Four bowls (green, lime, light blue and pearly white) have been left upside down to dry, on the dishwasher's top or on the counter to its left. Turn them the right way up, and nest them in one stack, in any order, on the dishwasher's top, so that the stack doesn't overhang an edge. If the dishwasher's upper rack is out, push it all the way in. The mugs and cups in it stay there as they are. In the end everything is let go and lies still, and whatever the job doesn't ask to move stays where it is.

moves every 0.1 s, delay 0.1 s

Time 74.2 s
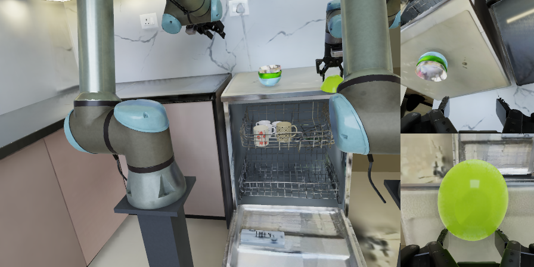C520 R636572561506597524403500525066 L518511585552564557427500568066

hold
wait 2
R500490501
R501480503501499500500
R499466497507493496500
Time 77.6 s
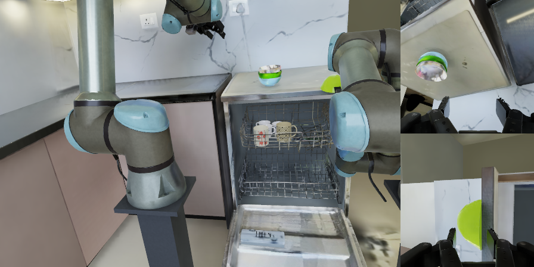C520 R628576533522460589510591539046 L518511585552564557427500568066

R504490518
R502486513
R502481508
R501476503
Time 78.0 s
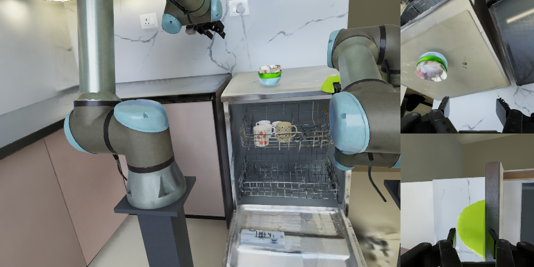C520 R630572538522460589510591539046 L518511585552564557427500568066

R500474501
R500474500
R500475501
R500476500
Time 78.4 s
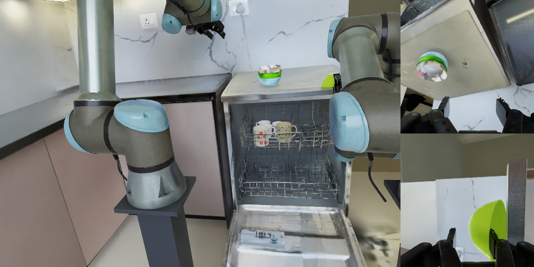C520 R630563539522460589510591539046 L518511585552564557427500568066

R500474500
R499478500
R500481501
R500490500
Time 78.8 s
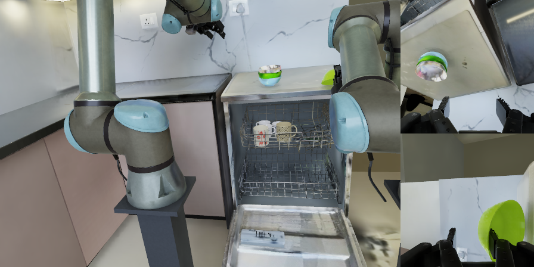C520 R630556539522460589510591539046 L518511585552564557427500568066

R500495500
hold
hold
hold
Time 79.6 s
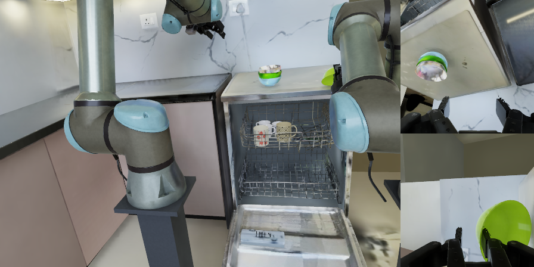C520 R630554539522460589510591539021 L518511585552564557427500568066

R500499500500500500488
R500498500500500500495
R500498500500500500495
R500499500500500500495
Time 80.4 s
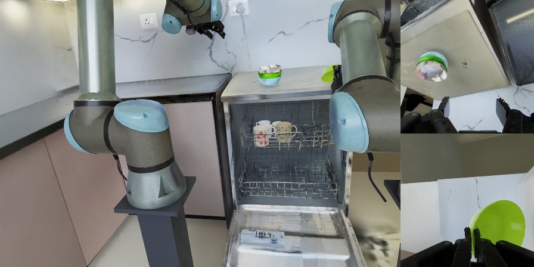C520 R630552541522462590505592538006 L518511585552564557427500568066

R494480525489488525495
R490482526486487531495
R483485525483487537495
R480490522482487537495
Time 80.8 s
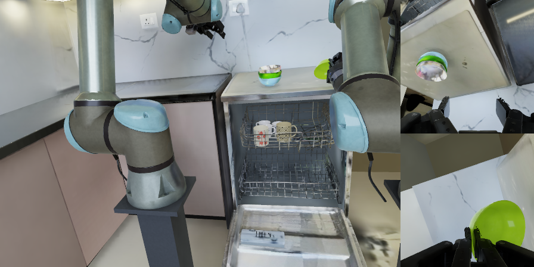C520 R628546549517482597471593522006 L518511585552564557427500568066

R476492521480491540495
R474492522478493541495
R474491522477497541495
R476492521477499539495
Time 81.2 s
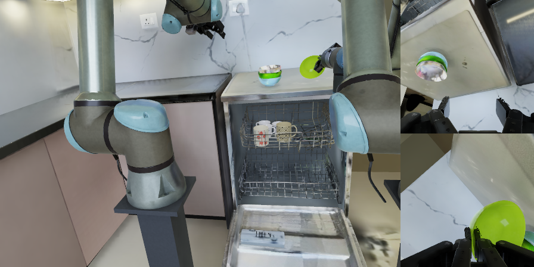C520 R620544558507515599428569495006 L518511585552564557427500568066

R476491521476503538495
R475491522475505538495
R475491521474509537495
R476491521474511535495
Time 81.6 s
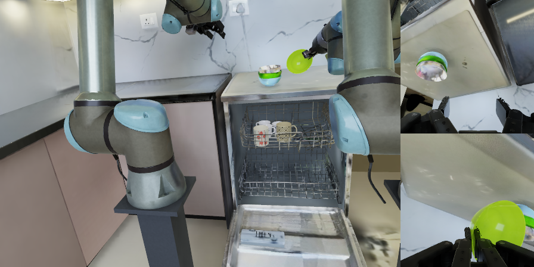C520 R611541565496545589404523484006 L518511585552564557427500568066

R476491520472514533495
R475491521470516532495
R473493522469518529495
R473495524470519526495
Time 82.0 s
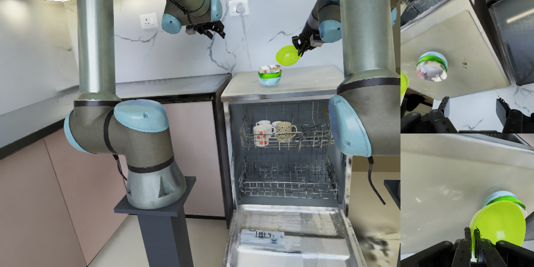C520 R603538573486571569402478502006 L518511585552564557427500568066

R470502527469522523495
R467505529467524522495
R468507528470522518495
R472507524474519514495
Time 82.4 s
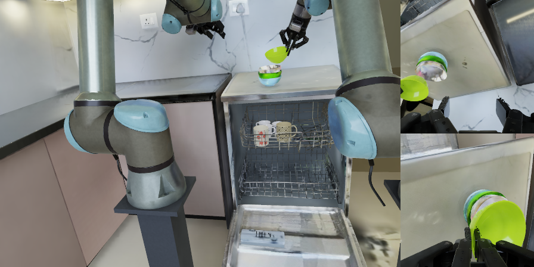C520 R591538584476589539421459546006 L518511585552564557427500568066

R480506517482513509495
R485506512487509506495
R493504505494504502495
R496502502497502501495
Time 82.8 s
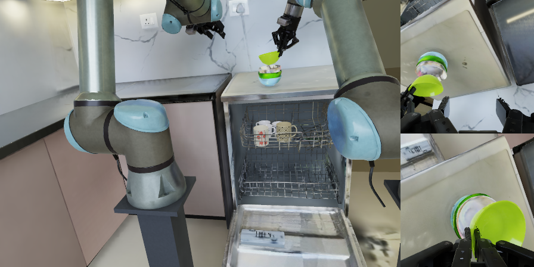C520 R585540589473593526431462562006 L518511585552564557427500568066

R499502499
hold
hold
hold
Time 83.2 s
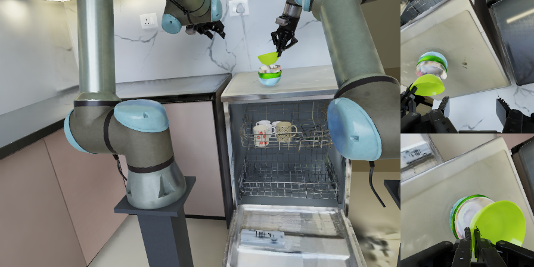C520 R585540589473593525432463563006 L518511585552564557427500568066

hold
R500506501501500501495
R500510501502500503495
R499517501503501507495
R499518501505501509495
R499519500504501507495
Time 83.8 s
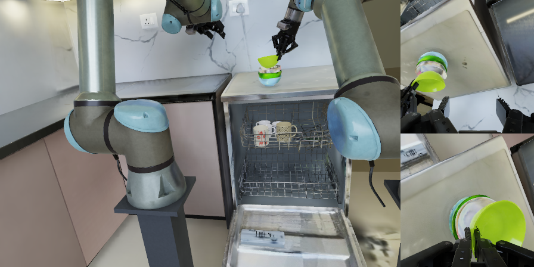C520 R584546589466590528435456563006 L518511585552564557427500568066

R500515500503501504495
R500508500
R500505500
hold
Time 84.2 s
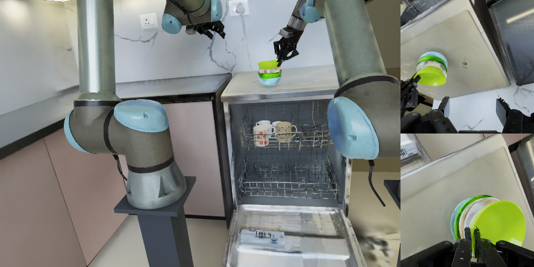C520 R584551589463588531438453562006 L518511585552564557427500568066

hold
R500498500
R500498500
hold
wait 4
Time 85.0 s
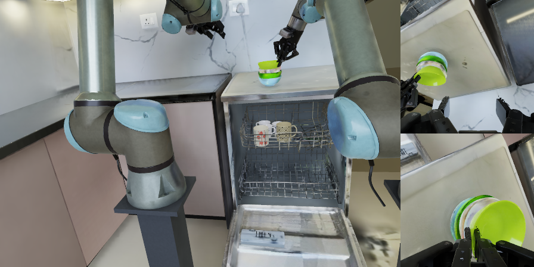C520 R584551589463588531438452562006 L518511585552564557427500568066

R500500500500500500540
R500499500500500500540
R500499500500500500540
R500499500500500500540
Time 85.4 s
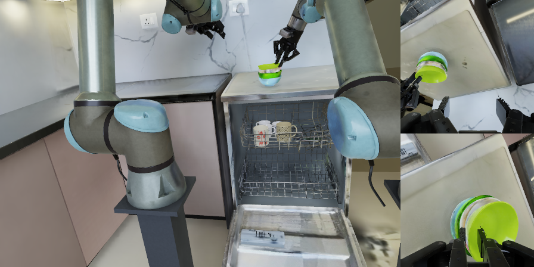C520 R584551589463588531438452562025 L518511585552564557427500568066

R502495498500500500540
R503490497500500500540
R509477493500500500531
R512467490499500500518
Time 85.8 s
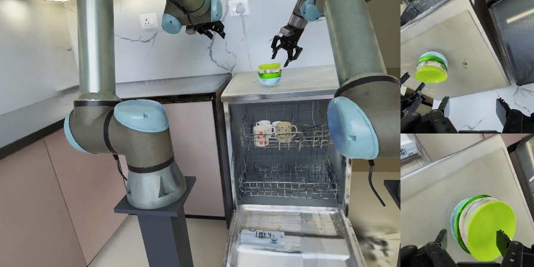C520 R585548588464588531438452562076 L518511585552564557427500568066

R518453486500500500505
R519447484
R517454486
R513465490
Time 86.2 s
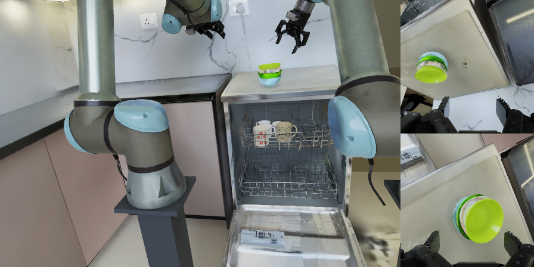C520 R591532584464588531438452562088 L518511585552564557427500568066

R506484495
R503493498
hold
hold
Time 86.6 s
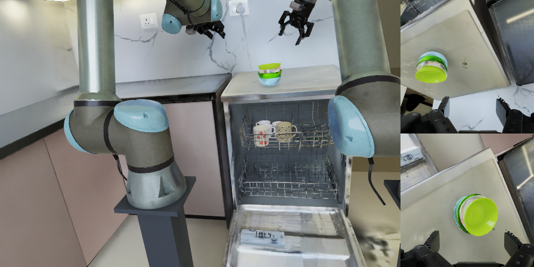C520 R594526582464588531438452562088 L518511585552564557427500568066

hold
hold
hold
hold
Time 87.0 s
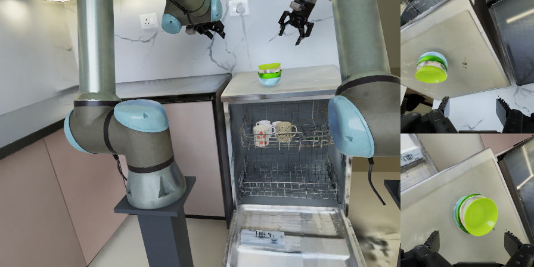C520 R594526582464588531438452562088 L518511585552564557427500568066

hold
hold
hold
hold
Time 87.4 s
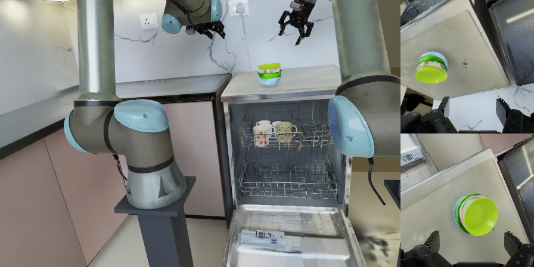C520 R593526582464588531438452562088 L518511585552564557427500568066

hold
hold
hold
hold
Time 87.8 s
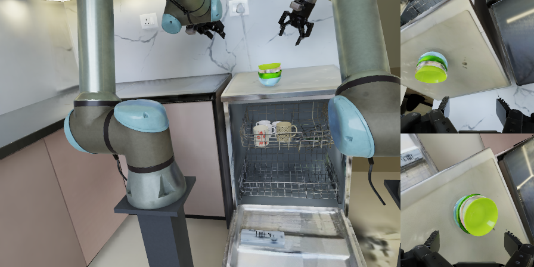C520 R594526582464588531438452562088 L518511585552564557427500568066

done
